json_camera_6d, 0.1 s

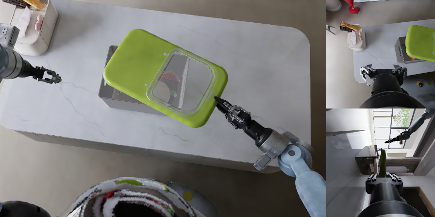R 167 -25 948, -76 -62 18, 1 -30 -96, 30. L -360 -101 922, 9 4 99, 95 28 -10, 103. Camera 1078, 0 -30 -96
{"right": {"position": [0.167, -0.025, 0.948], "rotation": [-0.646, 0.728, -0.232, 0.010, -0.296, -0.955], "gripper": 0.030}, "left": {"position": [-0.360, -0.101, 0.922], "rotation": [0.283, -0.959, 0.011, 0.955, 0.280, -0.100], "gripper": 0.103}}

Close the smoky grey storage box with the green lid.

{"right": {"position": [0.152, -0.053, 0.954], "rotation": [-0.566, 0.788, -0.240, 0.009, -0.285, -0.958], "gripper": 0.000}, "left": {"position": [-0.360, -0.101, 0.922], "rotation": [0.283, -0.959, 0.011, 0.955, 0.280, -0.099], "gripper": 0.104}}
